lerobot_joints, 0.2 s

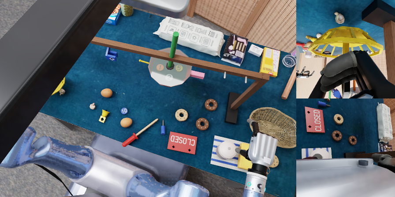R joints 0 -56 2 -106 -93 90 3, 305 -392 225, 40 50 -77, 88 2 47, 99, tips -22 47 137, -29 165 135, -29 83 76, -47 87 73, -63 88 64. L joints 4 -57 -7 -111 65 68 -15, 276 447 132, 46 -72 -52, 83 55 -3, 14, tips 32 90 131, 37 124 129, 36 85 76, 53 87 71, 70 91 66. Camera 21 -129 1083, 32 13 -94, 36 -93 0
{"right_j1.pos": -0.4, "right_j2.pos": -55.6, "right_j3.pos": 2.3, "right_j4.pos": -105.5, "right_j5.pos": -92.8, "right_j6.pos": 89.7, "right_j7.pos": 2.8, "right_grip.pos": 100, "right_thumb_x.pos": -22.1, "right_thumb_y.pos": 47.3, "right_thumb_z.pos": 136.9, "right_index_x.pos": -28.6, "right_index_y.pos": 165.2, "right_index_z.pos": 134.7, "right_middle_x.pos": -29.3, "right_middle_y.pos": 83.3, "right_middle_z.pos": 76.2, "right_ring_x.pos": -47.1, "right_ring_y.pos": 86.6, "right_ring_z.pos": 73.0, "right_little_x.pos": -63.5, "right_little_y.pos": 88.0, "right_little_z.pos": 64.1, "left_j1.pos": 4.0, "left_j2.pos": -56.8, "left_j3.pos": -7.5, "left_j4.pos": -110.7, "left_j5.pos": 64.8, "left_j6.pos": 67.7, "left_j7.pos": -15.1, "left_grip.pos": 14, "left_thumb_x.pos": 31.5, "left_thumb_y.pos": 90.3, "left_thumb_z.pos": 130.6, "left_index_x.pos": 36.8, "left_index_y.pos": 124.0, "left_index_z.pos": 129.0, "left_middle_x.pos": 35.9, "left_middle_y.pos": 84.7, "left_middle_z.pos": 76.5, "left_ring_x.pos": 52.9, "left_ring_y.pos": 86.7, "left_ring_z.pos": 71.2, "left_little_x.pos": 70.5, "left_little_y.pos": 91.1, "left_little_z.pos": 65.5}

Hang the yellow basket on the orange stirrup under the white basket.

{"right_j1.pos": -0.4, "right_j2.pos": -55.6, "right_j3.pos": 2.3, "right_j4.pos": -105.5, "right_j5.pos": -92.8, "right_j6.pos": 89.7, "right_j7.pos": 2.8, "right_grip.pos": 100, "right_thumb_x.pos": -22.1, "right_thumb_y.pos": 47.2, "right_thumb_z.pos": 136.9, "right_index_x.pos": -28.6, "right_index_y.pos": 165.2, "right_index_z.pos": 134.7, "right_middle_x.pos": -29.3, "right_middle_y.pos": 83.3, "right_middle_z.pos": 76.2, "right_ring_x.pos": -47.1, "right_ring_y.pos": 86.6, "right_ring_z.pos": 73.0, "right_little_x.pos": -63.5, "right_little_y.pos": 88.0, "right_little_z.pos": 64.1, "left_j1.pos": 1.5, "left_j2.pos": -59.2, "left_j3.pos": -9.9, "left_j4.pos": -116.8, "left_j5.pos": 57.9, "left_j6.pos": 70.2, "left_j7.pos": -7.9, "left_grip.pos": 0, "left_thumb_x.pos": 31.5, "left_thumb_y.pos": 90.2, "left_thumb_z.pos": 130.6, "left_index_x.pos": 36.7, "left_index_y.pos": 123.8, "left_index_z.pos": 128.9, "left_middle_x.pos": 35.9, "left_middle_y.pos": 84.7, "left_middle_z.pos": 76.5, "left_ring_x.pos": 52.9, "left_ring_y.pos": 86.7, "left_ring_z.pos": 71.2, "left_little_x.pos": 70.5, "left_little_y.pos": 91.1, "left_little_z.pos": 65.5}
